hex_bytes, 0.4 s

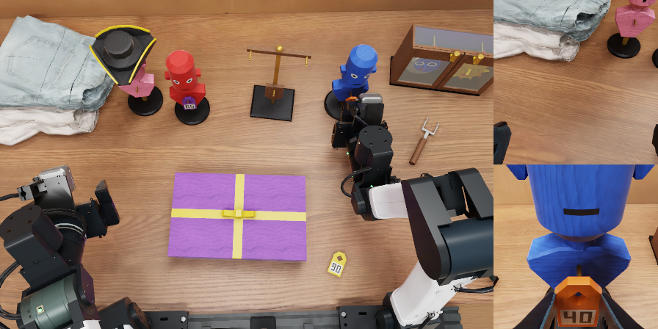R 228 806 413, -1 30 95, 100 1 1, 27. L -293 698 192, -18 58 80, 97 -1 22, 91. Camera 899, 0 94 33, 100 0 0

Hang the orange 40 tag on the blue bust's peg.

80A7FF84A800800800C31800800800800800800000
